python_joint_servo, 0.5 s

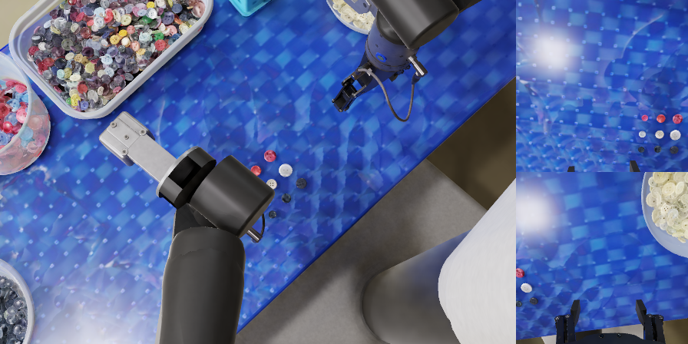R joints 32 38 -87 -91 124 9 -61, 247 -138 86, 0 0 -100, -25 -97 0, 70. L joints -15 31 62 -89 -105 32 66, 254 138 87, 0 1 -100, 6 -100 -1, 70. Camera 140 196 953, 15 -17 -97, -73 -68 0
right.servo_j([0.554, 0.671, -1.511, -1.590, 2.165, 0.149, -1.068])
right.gripper.move(0.070)
left.servo_j([-0.255, 0.542, 1.081, -1.552, -1.837, 0.559, 1.152])
left.gripper.move(0.070)

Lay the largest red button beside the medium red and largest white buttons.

left.servo_j([-0.255, 0.589, 1.098, -1.576, -1.818, 0.600, 1.109])
